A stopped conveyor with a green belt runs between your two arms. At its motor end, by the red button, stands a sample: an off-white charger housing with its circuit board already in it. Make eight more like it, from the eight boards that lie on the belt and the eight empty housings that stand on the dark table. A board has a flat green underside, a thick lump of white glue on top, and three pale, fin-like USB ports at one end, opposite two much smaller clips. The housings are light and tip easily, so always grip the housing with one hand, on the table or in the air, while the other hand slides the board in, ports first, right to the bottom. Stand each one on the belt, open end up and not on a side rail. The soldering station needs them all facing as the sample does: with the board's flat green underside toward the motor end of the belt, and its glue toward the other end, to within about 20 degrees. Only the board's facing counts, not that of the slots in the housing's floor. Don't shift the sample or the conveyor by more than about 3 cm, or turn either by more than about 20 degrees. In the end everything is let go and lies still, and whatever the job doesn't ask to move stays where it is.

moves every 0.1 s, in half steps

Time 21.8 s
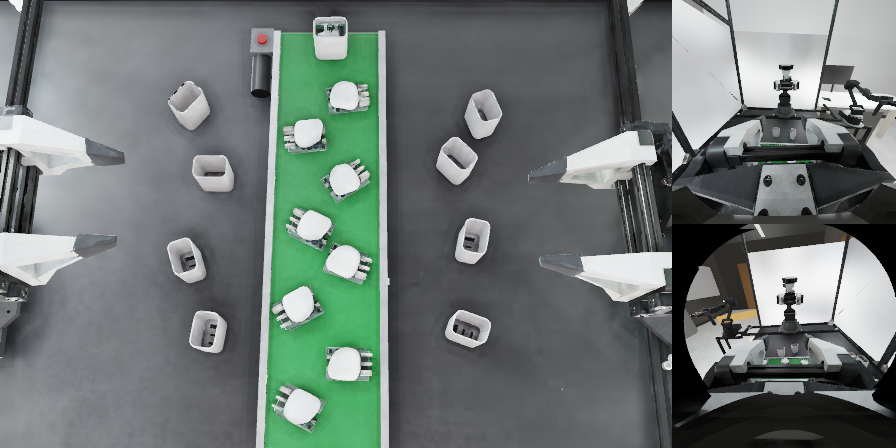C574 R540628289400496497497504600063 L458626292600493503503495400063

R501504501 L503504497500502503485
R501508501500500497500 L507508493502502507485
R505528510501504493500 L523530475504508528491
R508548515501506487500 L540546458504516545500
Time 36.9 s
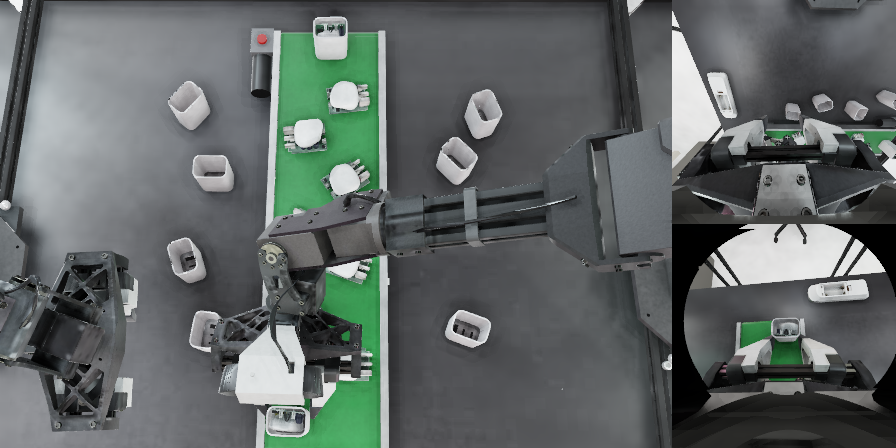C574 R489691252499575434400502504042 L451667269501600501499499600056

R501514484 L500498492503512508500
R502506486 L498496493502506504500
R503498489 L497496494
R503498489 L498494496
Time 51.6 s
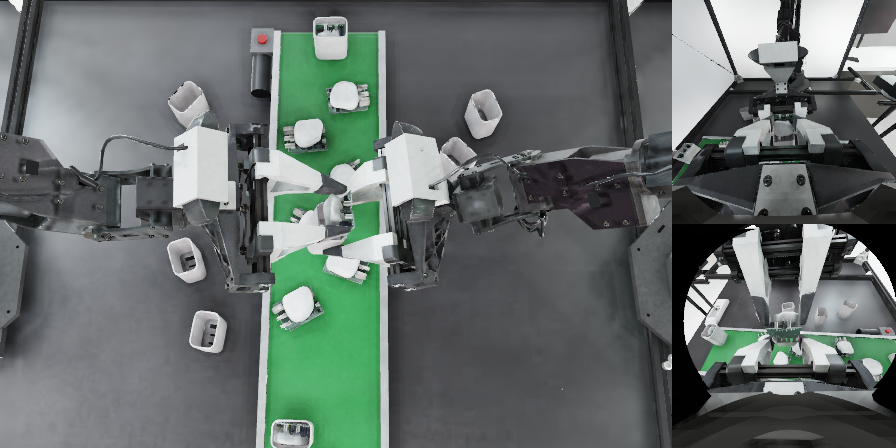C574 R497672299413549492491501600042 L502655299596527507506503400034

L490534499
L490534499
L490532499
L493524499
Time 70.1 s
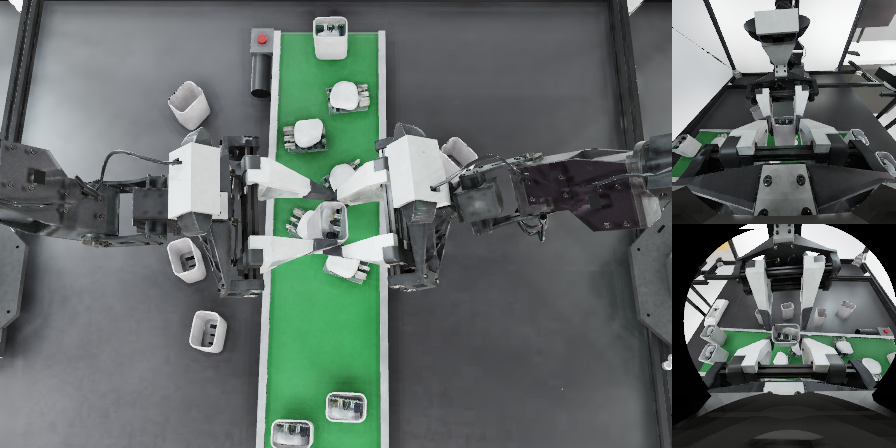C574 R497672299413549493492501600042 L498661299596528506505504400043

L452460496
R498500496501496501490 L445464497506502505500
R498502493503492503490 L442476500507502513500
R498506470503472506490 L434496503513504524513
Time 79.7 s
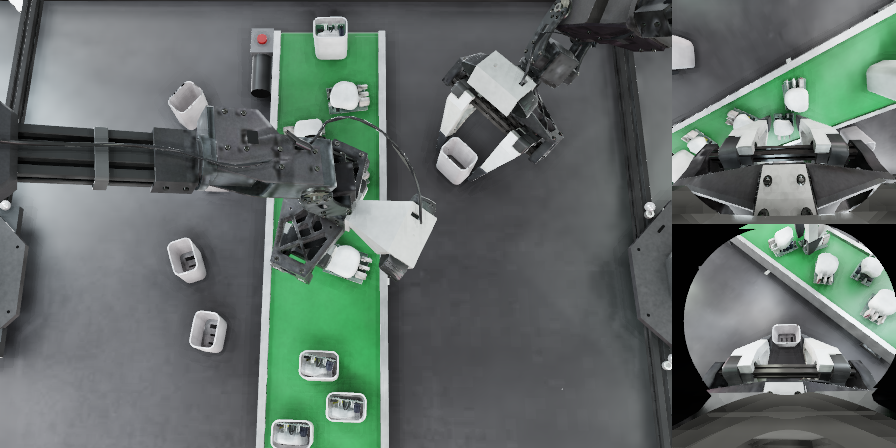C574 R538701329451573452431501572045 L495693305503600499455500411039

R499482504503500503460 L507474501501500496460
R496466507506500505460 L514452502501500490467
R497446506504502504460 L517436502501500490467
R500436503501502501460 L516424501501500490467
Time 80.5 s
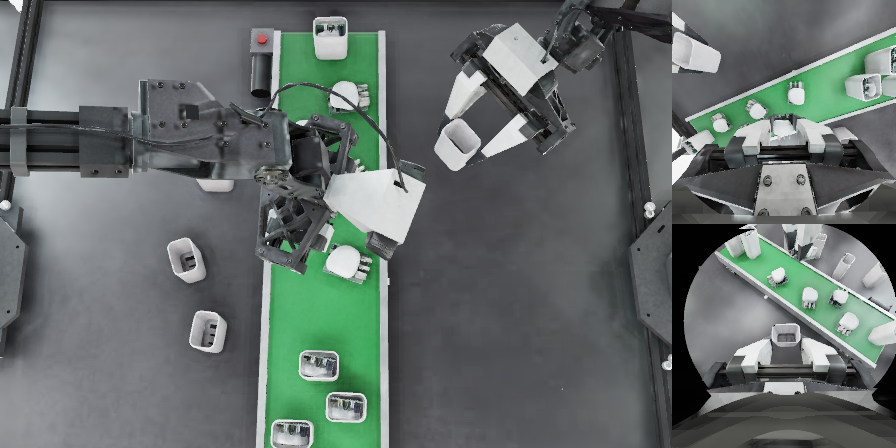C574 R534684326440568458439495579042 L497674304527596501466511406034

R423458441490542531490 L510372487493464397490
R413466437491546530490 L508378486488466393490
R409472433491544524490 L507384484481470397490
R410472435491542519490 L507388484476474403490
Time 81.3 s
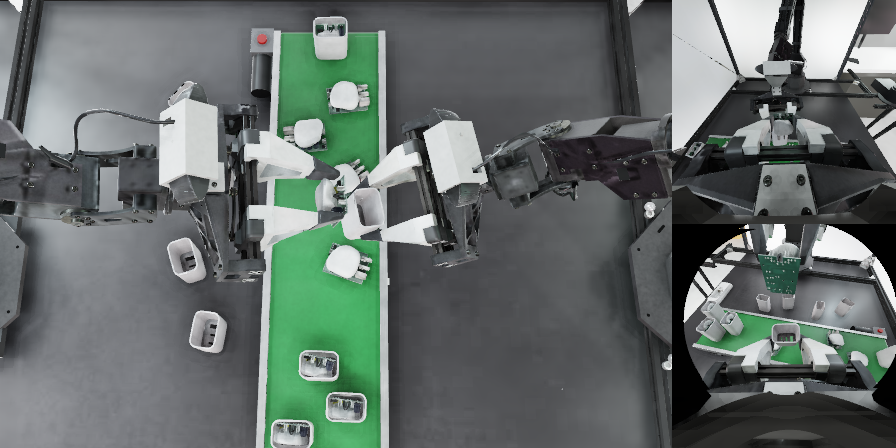C574 R505674302414549487482495598042 L500646300595529508508501400034

R437476468486526500490 L507514498500500492490
R454484479489518500490 L507524498
R472490495494510500490 L506518497
R482496502 L503514497
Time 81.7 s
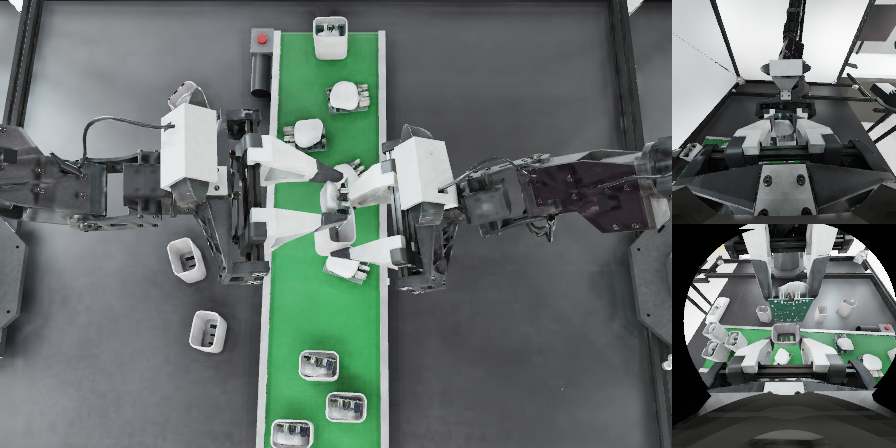C574 R499672298413550493492501600042 L501648299596527508508499400034

R487494505 L503510497
R489494503 L501510499
R489494503 L501510499
R489494503 L501508499
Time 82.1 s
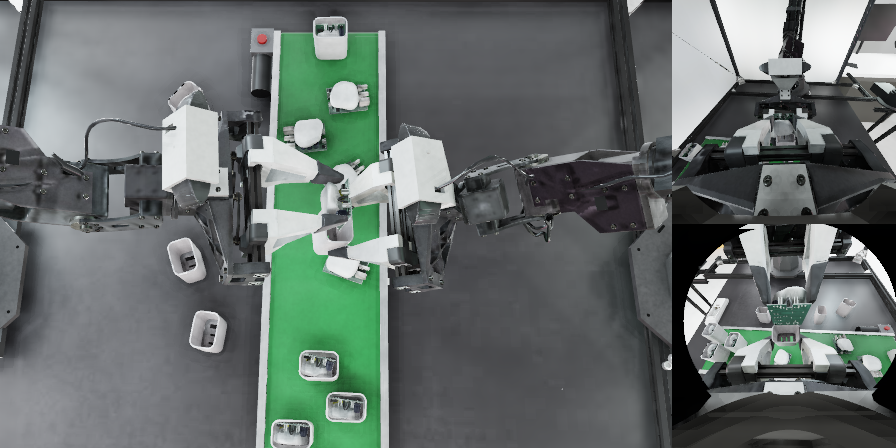C574 R498672298413550493492501600042 L501649299596527508508500400034

R492496503 L501506499
R496496502 L500504497
R497498503
hold
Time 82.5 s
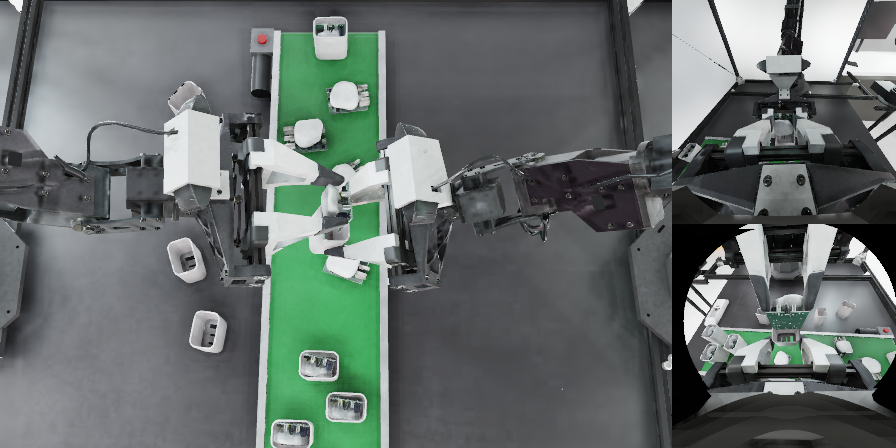C574 R498672298413549493492501600042 L501649299596527507508501400034

hold
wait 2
L501502499
L503504500
L506508500501502501490
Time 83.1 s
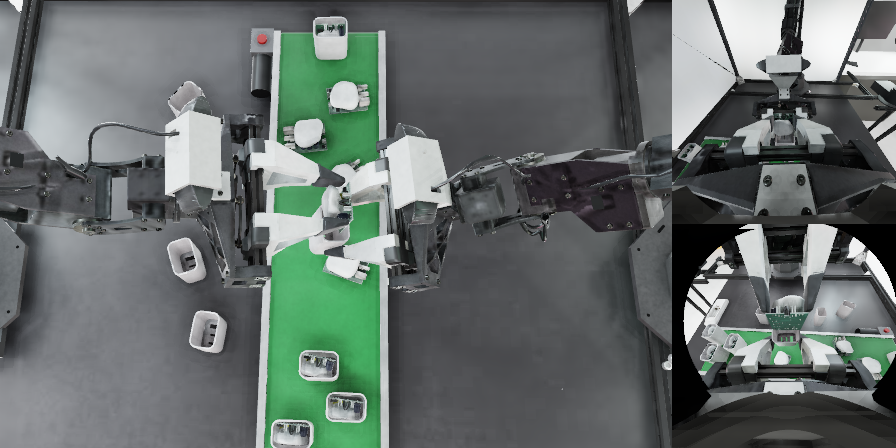C574 R498672298413549493492501600042 L502650299596527507507501400034

L507510498503502503490
L508512500
L507508498503500500490
L504512498
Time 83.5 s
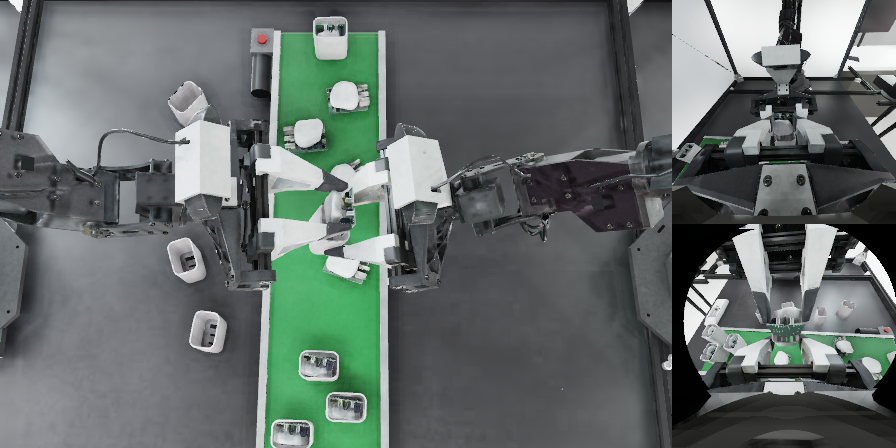C574 R497672298413549493492501600042 L502653299596528507507503400034

L499518499
L493526499
L492532500
L492532500
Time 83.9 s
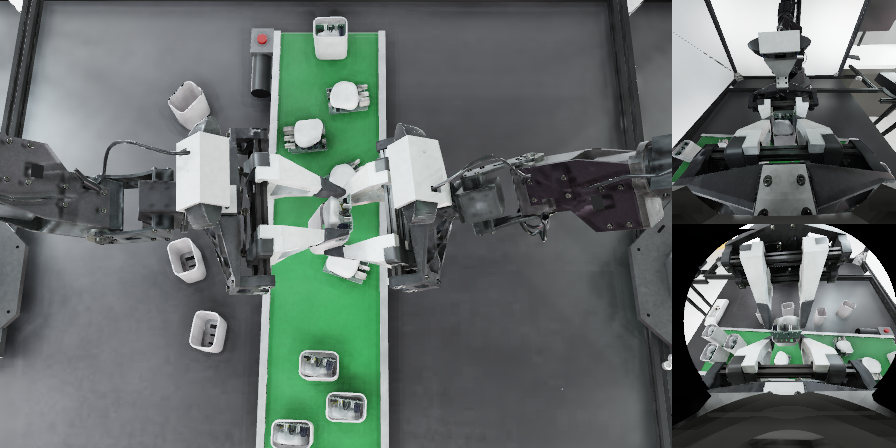C574 R497672298413549493492501600042 L501657299596528507506503400034

L492530500
L494522500
L496514502
L497508500
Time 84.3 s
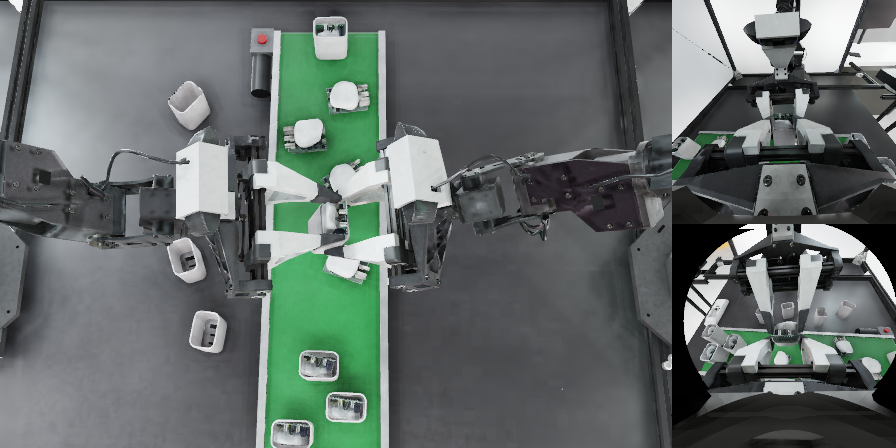C574 R497672298413549493492501600042 L500661298596528507506504400034

hold
hold
L497502503
hold
hold
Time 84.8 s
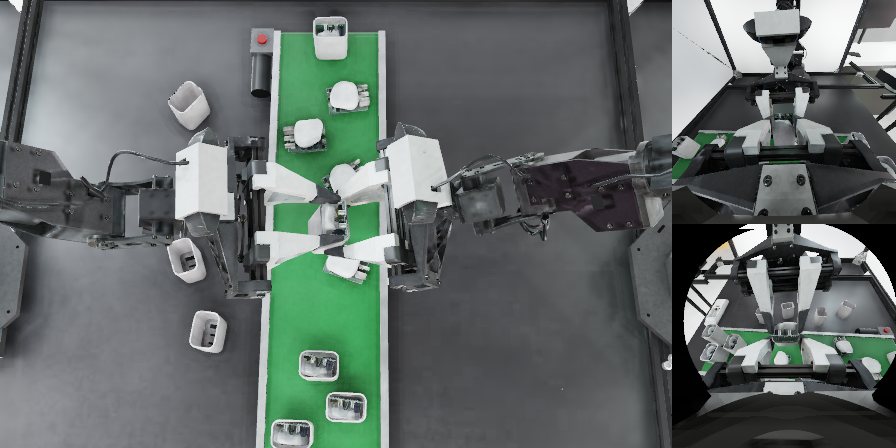C574 R497672298413549493492501600042 L500661298596528507506504400034

hold
hold
hold
L500500500500500500514
L500500500500500500510
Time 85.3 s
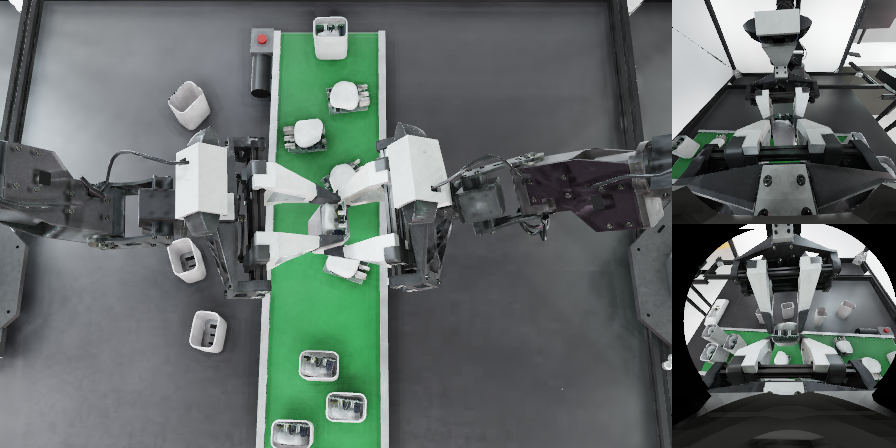C574 R497672298413549493492501600042 L500661298596528507506503400039

L500500500500500500508
hold
L490494499
L482488499
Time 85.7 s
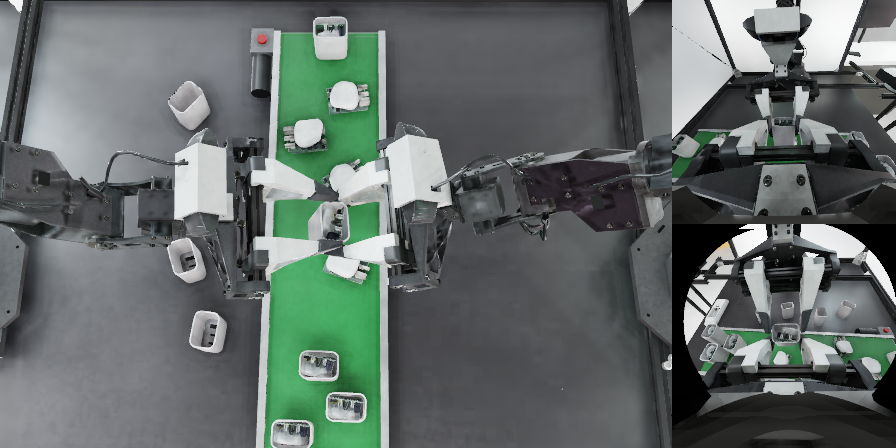C574 R497672298413549493492501600042 L499662298596529507506503400043

L466472498
L455462496
R500500497501496501490 L449468496499498499500
R498502493503492503490 L449482496497496500500
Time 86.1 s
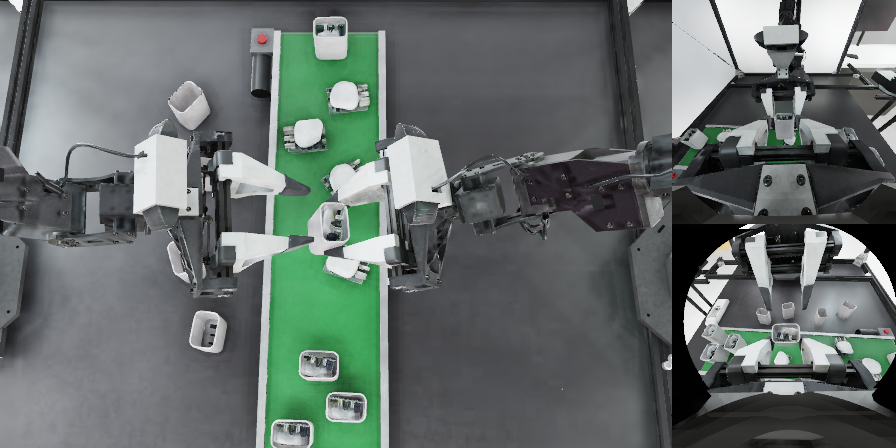C574 R497672298413549492491500600042 L492657298596528508508502400043

R498508482503474506490 L447506494496494504520
R498516470505456510490 L443524493495492506520
R497522459503432508490 L439536492492490506512
R499524452502416507490 L433542492490488507500
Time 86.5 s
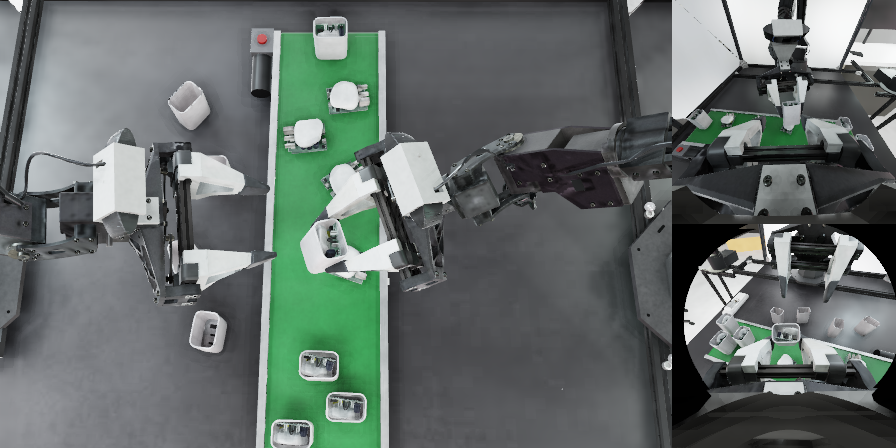C574 R496674293416544467462498593042 L482661297594532512513498401062

R501528449506402497490 L429544494492486509500
R504528449510392493490 L428546492493488510500
R507532449524382484490 L426548494495488511500
R510534452536378479490 L425550495496488513500
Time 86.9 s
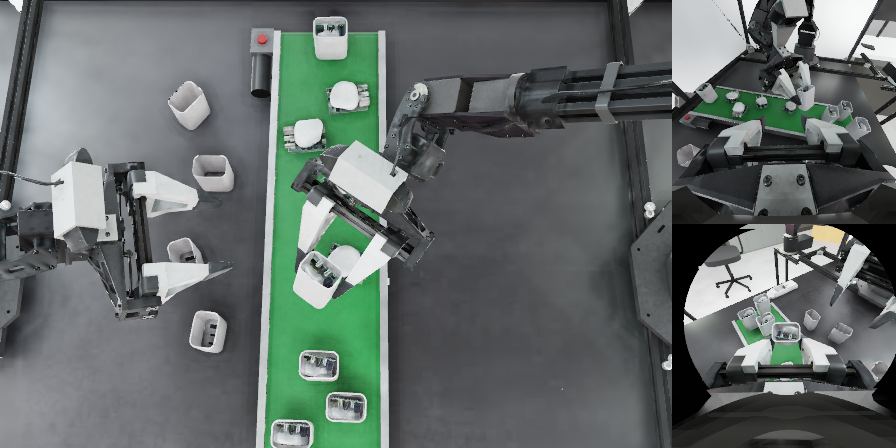C574 R496678284456551426413497550042 L469669296591538518521495402062

R509538459547394479490 L426550494496490513500
R506540456552410480490 L426552494498492514500
R503540462536442488490 L429550494499494516500
R501538470521468495490 L432550493500494517500
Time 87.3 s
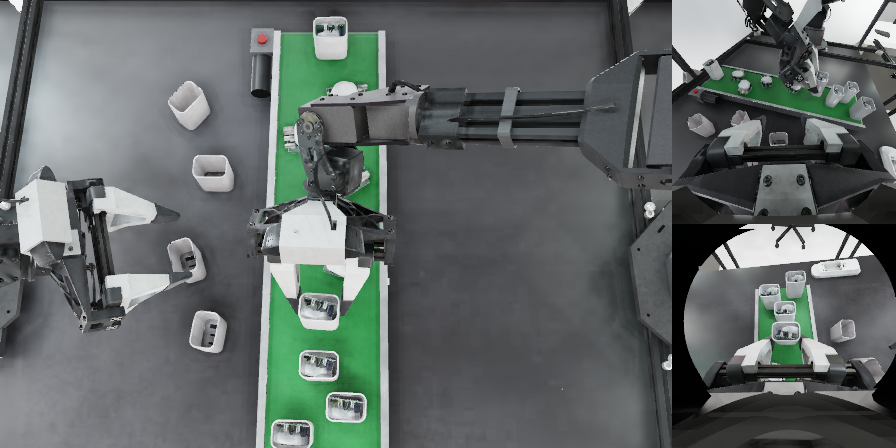C574 R497686279499572430400502503042 L457676294587545522526496404062

R498534482508488500490 L445540495502496513500
R497532486 L456534497503498511500
R495522487 L470524499502500510500
R498514484 L483516500502500507500
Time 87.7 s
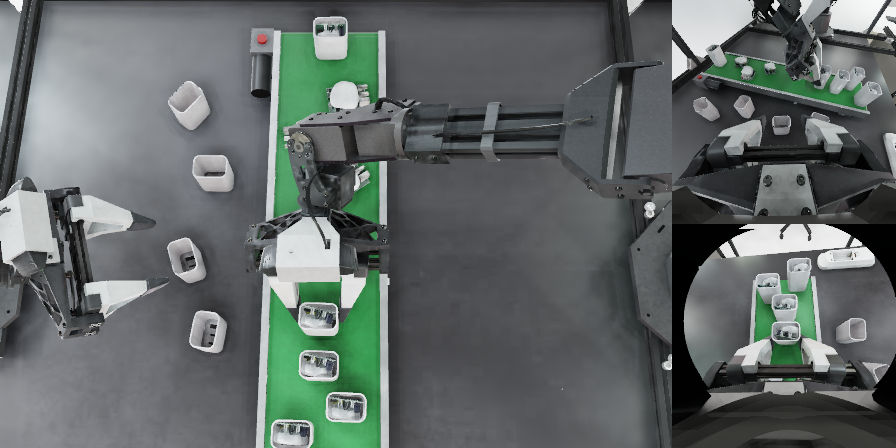C574 R497691278501574432400503501042 L450680294584549523528497404062

R501506484 L490512499
R502502486 L494510497
R504498487 L496508499
R504498487 L496508499
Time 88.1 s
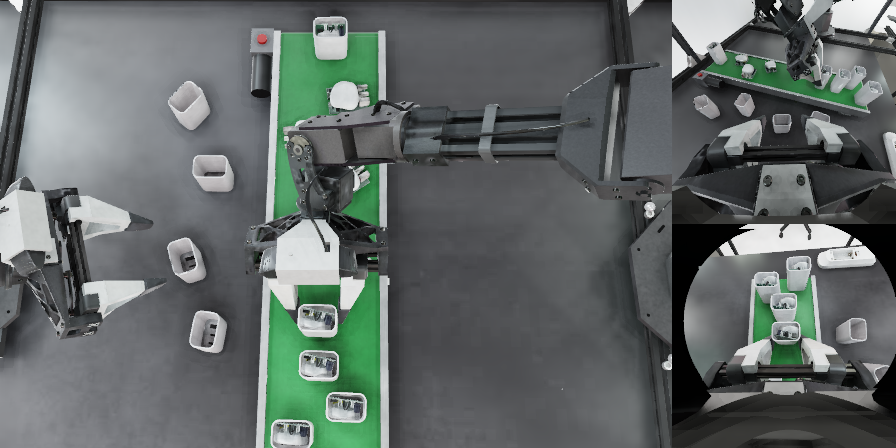C574 R496692278501574432400502501042 L449680294584549523529497404062

R504498487 L497508500
R503498489 L497506500
R503496491 L499506499
R501494493 L499506499
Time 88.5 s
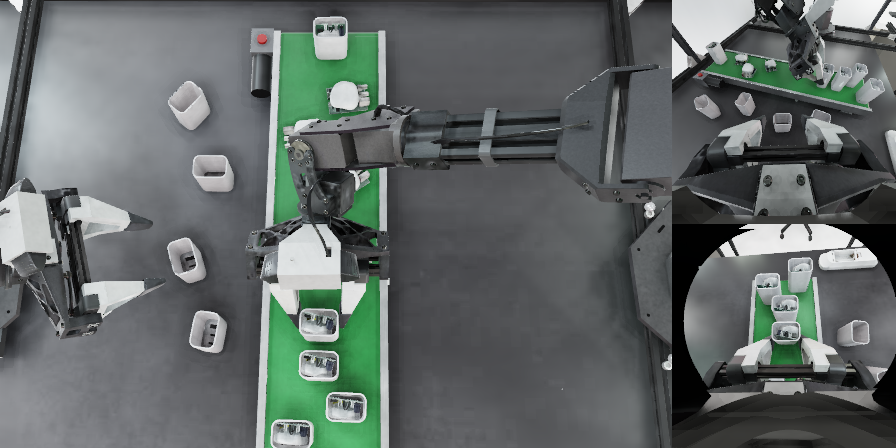C574 R497693277501573432400502500042 L449681294583550523528498404062

R500494497 L499504499
R499494499
R500496497
R500496497
R499496499
R500496500
R500496500
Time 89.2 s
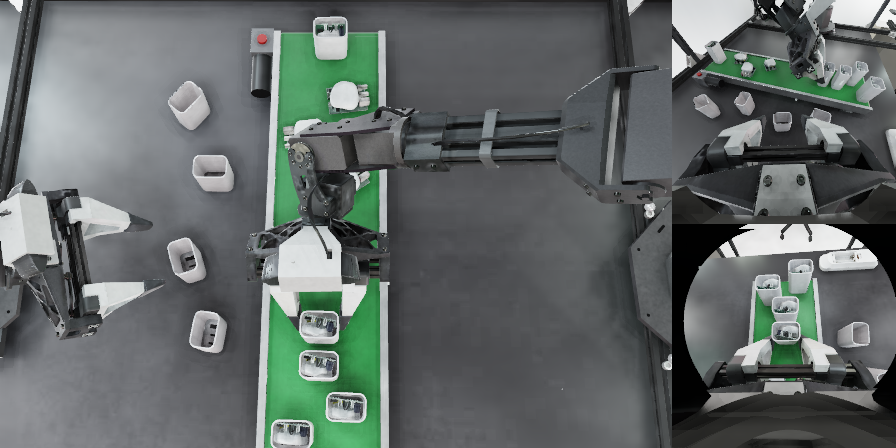C574 R497693276501573432400502500042 L449681294583550523528498404062

hold
R500496503
R500498503
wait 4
R500500503500500500516
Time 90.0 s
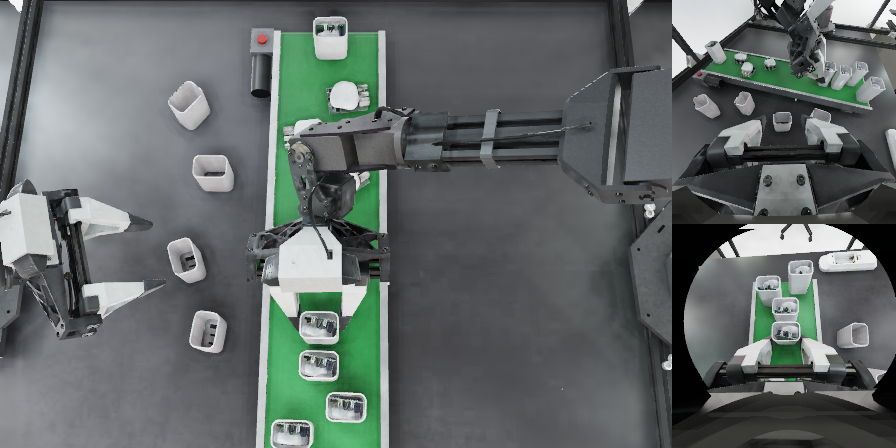C574 R497692276501573432400502500042 L449681294583550523528498404062

R499498501500500500516
R493476504502502504514 L500504500
R487454507502502510500 L500506500500500503500
R489440512500500508500 L500510503
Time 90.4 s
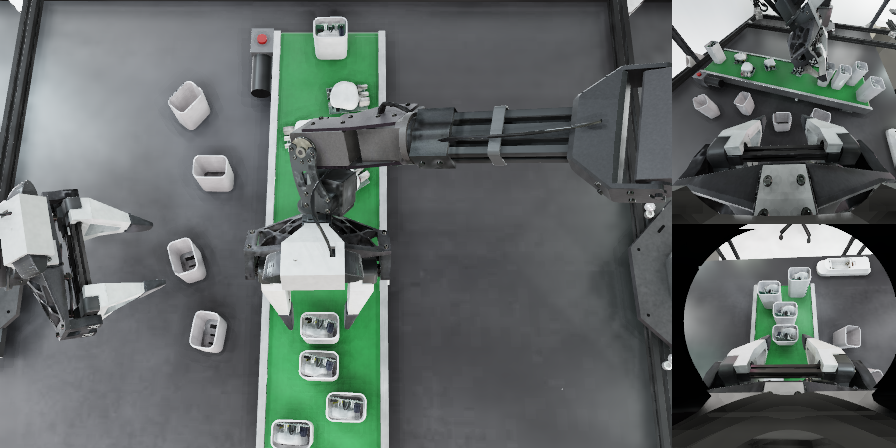C574 R496688276500573432400499499056 L449682294583551523527499404062

R493436516 L500514500499500504500
R495436520499506504500 L500516503499498504500
R495434523499510504500 L499516504497498506500
R495450520492524509500 L500514506499496504500
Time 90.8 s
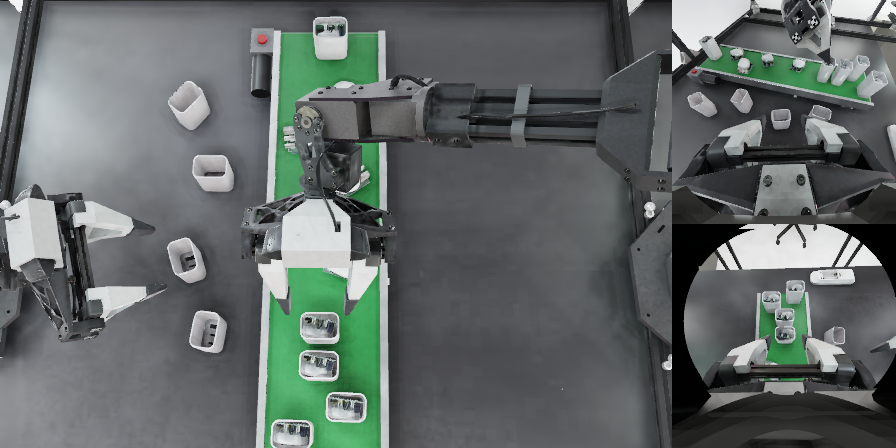C574 R496677279495572431400496503056 L449684293582553522527499404062

R495466517483536512500 L500514506499496504500
R495486517479558519500 L502514504499498504500
R496498516478572523500 L503512506499498504500
R495502520488588524500 L503510506
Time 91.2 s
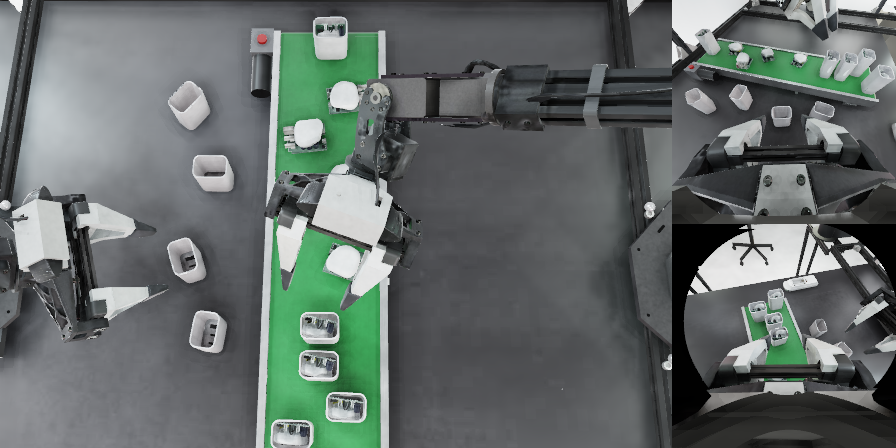C574 R495673282461562432409485538056 L448686293580555522527500404062

R495504523495598523500 L504508504497496503500
R498510526506598517500 L503504503
R502516521513592507500 L506500503
R505520518517586497500 L507498504
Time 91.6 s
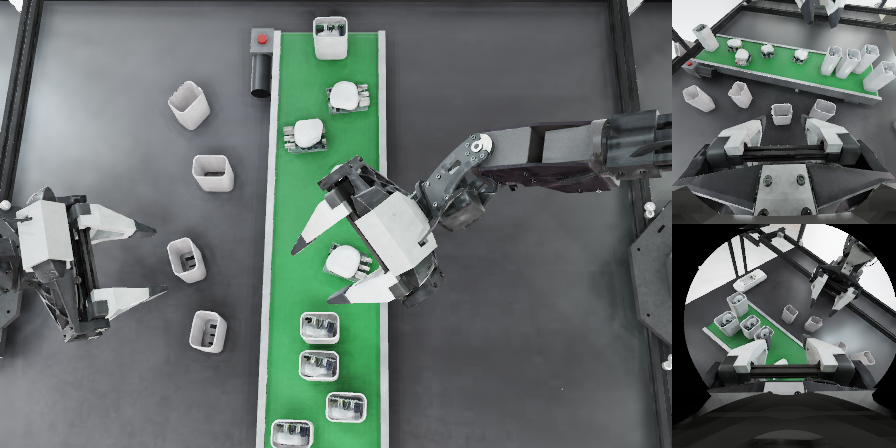C574 R494672287424557470447472580056 L448688293579557522527500404062

R505520521519582488500 L506498505
R508522524516578474500 L507498504
R509526525512576464500 L506498503
R506524525500576453500 L504498501
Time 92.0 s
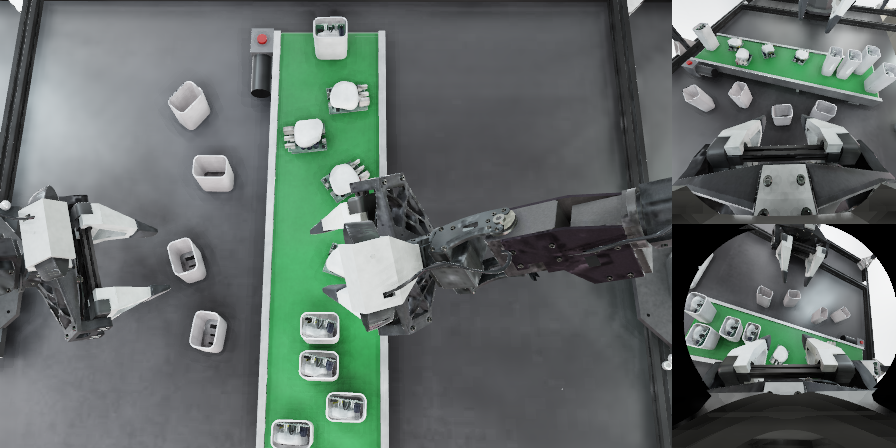C574 R497674292429569513485468593056 L448688294579557522528499404062

R502524524491576445500 L503496503
R503532520476572436500
R505536518467566430500
R502532516458554433500
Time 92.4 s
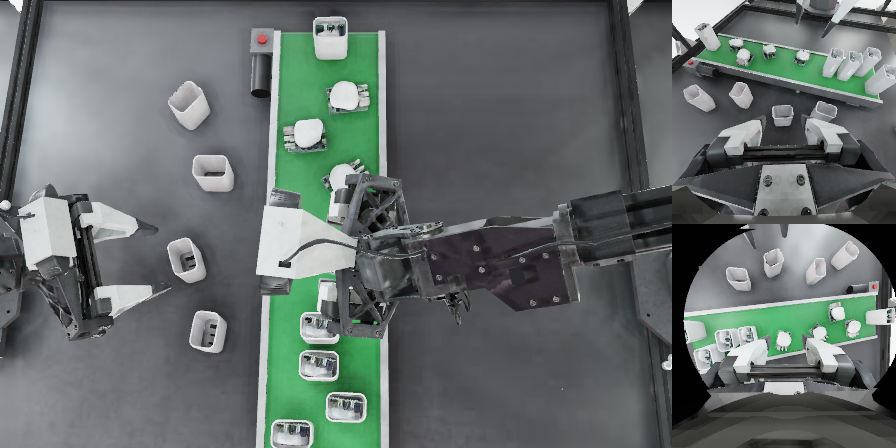C574 R499676294468592523515481597056 L449687294579557523529499404062

R503532520454546438500
R502532518459534453500
R500534511466522466500
R497538506480510481500
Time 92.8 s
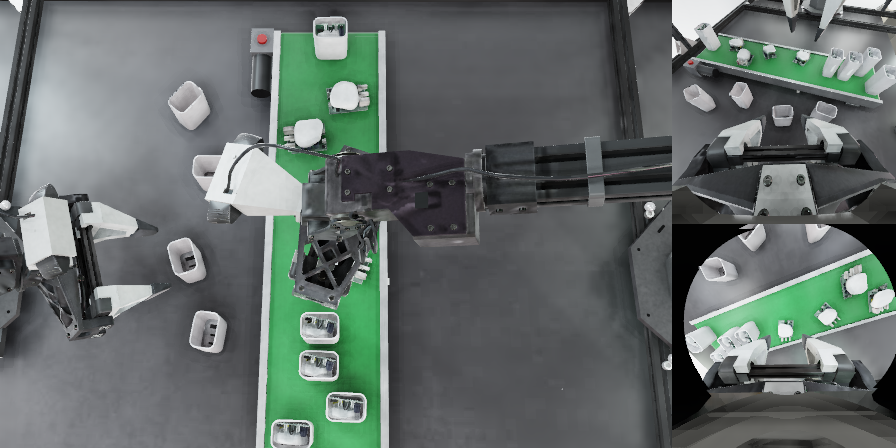C574 R501680296497600503532499595056 L449687294579557523529499404062

R496540502488504492500
R496538502
R497540503
R502536504
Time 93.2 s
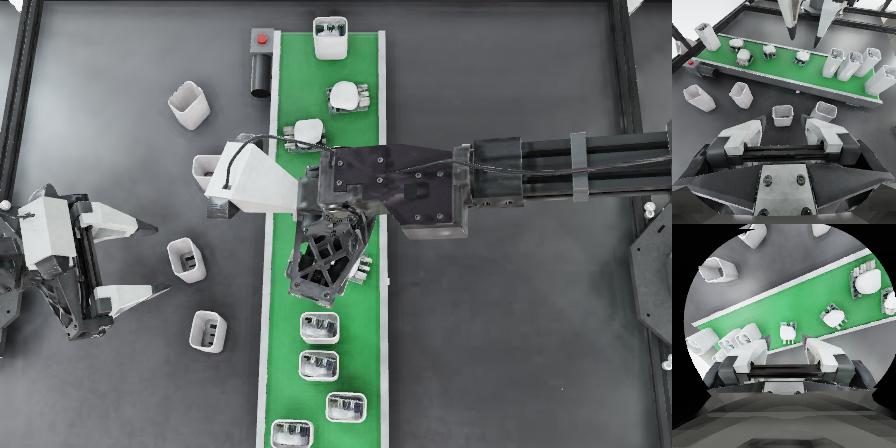C574 R500683296497600498533503594056 L449687294579557523529498404062

R503528506
R502522507
R500522506
R500516506
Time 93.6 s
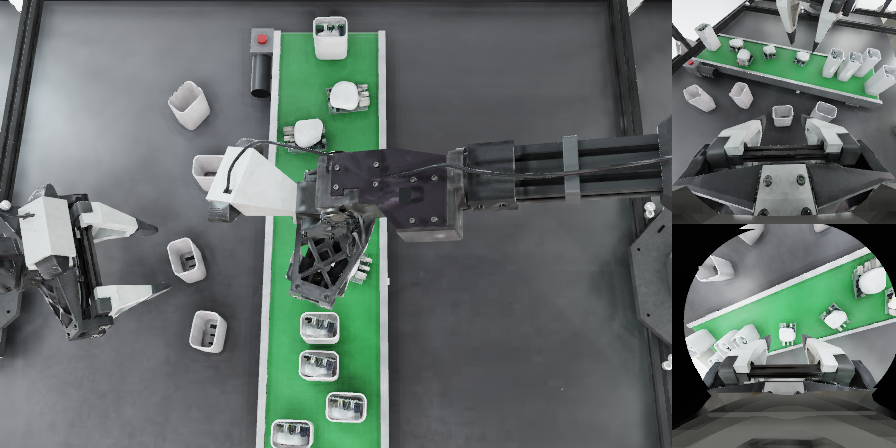C574 R501685296498600499533502594056 L449687294579557523529498404062

R499508504
hold
hold
hold
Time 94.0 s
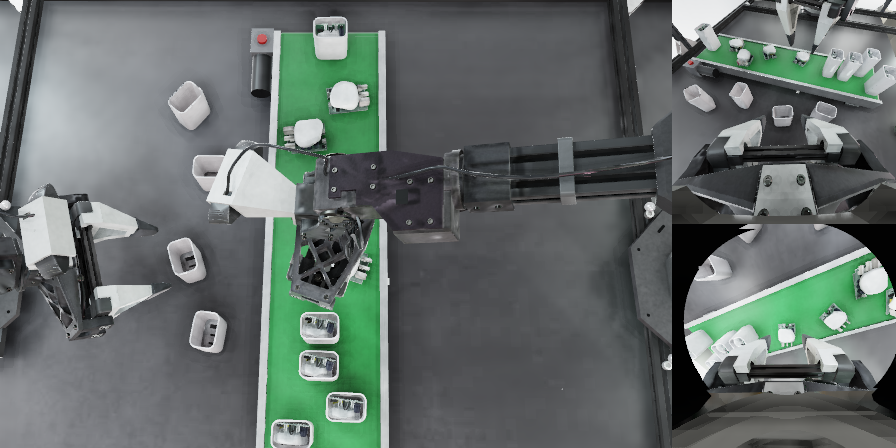C574 R501686296499600499532501595056 L449687294579557523529498404062

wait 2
R500504500 L503508500500500503500
R500510500 L506512503500500506500
R497522500 L511528505500498511500
R500534500500500497500 L517542508498496517500
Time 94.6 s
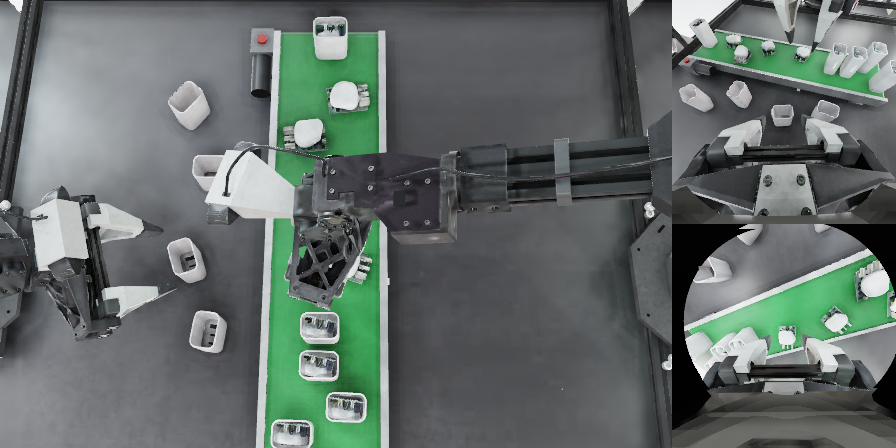C574 R500688296498600499532501595056 L450690294577560523528500404062

R503544500 L520550508496496518500
R503548500498500493500 L520550511495496517500
R504538501 L513542507496496513500
R504526501 L509528505497498509500
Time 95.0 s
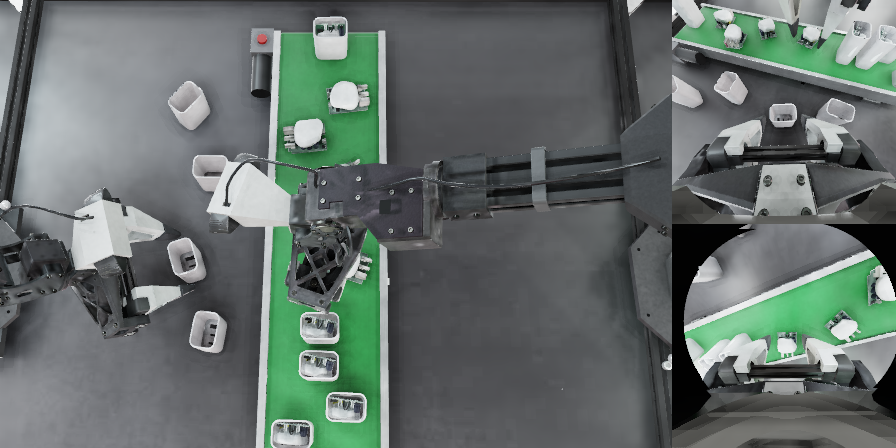C574 R500695296501600499532501595056 L453698295570567523530501405062

R500510500 L504514501
R503506500 L502506504
R504504498 L499504504
R504504498
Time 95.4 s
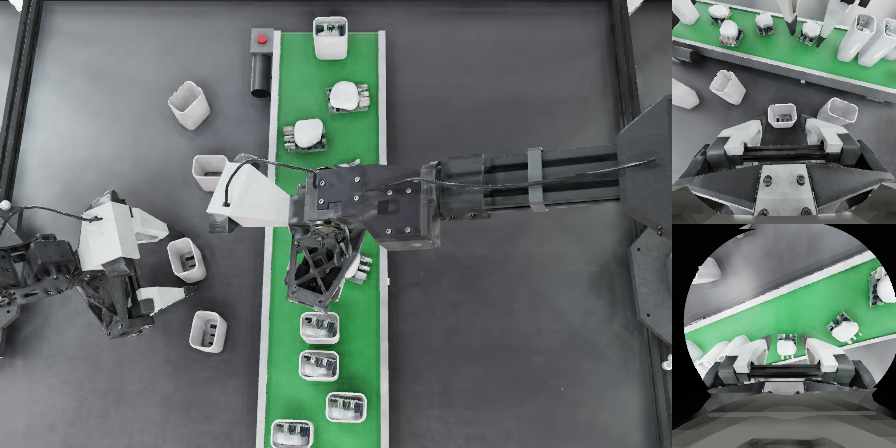C574 R499695296501600499532501595056 L454699295569568522529501404062

R504502498 L497502503
R504504498
R504502501
R503502500
